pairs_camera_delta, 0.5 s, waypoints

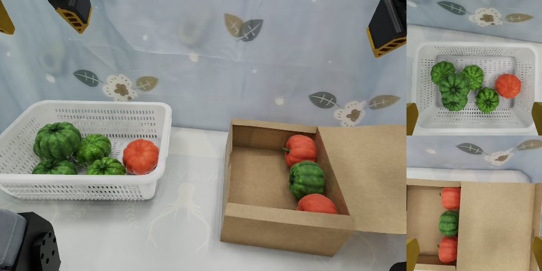R 282 -113 305, 0 40 92, 100 6 -3, 93. L -232 -162 341, -1 41 91, 100 -3 3, 93. Camera 405, 3 -75 -66

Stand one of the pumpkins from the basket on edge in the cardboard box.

R: position x=-108 y=+45 z=-2 rotation rx=-1.7 ry=+2.8 rz=+2.4 | L: position x=-32 y=+71 z=+49 rotation rx=-17.0 ry=-22.0 rz=-28.3
